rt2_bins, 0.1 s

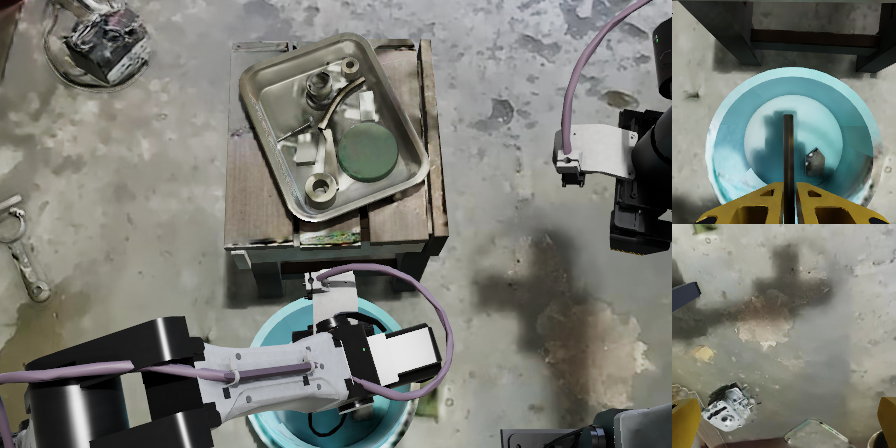R 285 -329 493, -1 -1 -100, 98 -21 -1, 91. L 157 0 314, 39 10 -92, 12 -99 -5, 4. Camera 16 -4 1201, 32 0 -95, -1 -100 0

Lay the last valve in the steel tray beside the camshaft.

0 128 128 128 128 128 128 8 133 129 144 129 129 113 255
